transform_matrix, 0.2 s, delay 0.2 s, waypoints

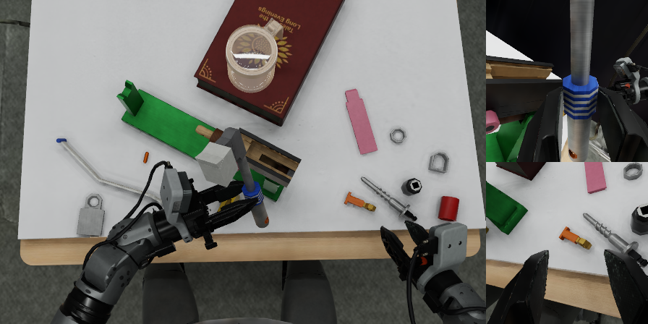R 167 -254 93, 76 35 -56, 17 -92 -35, 44. L 220 -21 191, 33 -94 4, -83 -27 49, 25. Camera 125 -11 952, 18 -1 -98, -4 -100 0
right matrix: 0.633 0.167 0.756 0.167 -0.170 -0.923 0.346 -0.254 0.755 -0.347 -0.556 0.093; gripper: 0.044
left matrix: 0.452 -0.829 0.329 0.220 0.190 -0.271 -0.944 -0.021 0.872 0.489 0.035 0.191; gripper: 0.025

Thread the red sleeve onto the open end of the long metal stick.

right matrix: 0.779 -0.135 0.613 0.174 -0.193 -0.981 0.030 -0.329 0.597 -0.141 -0.790 0.068
left matrix: 0.446 -0.835 0.321 0.219 0.188 -0.263 -0.946 -0.020 0.875 0.483 0.040 0.191; gripper: 0.000
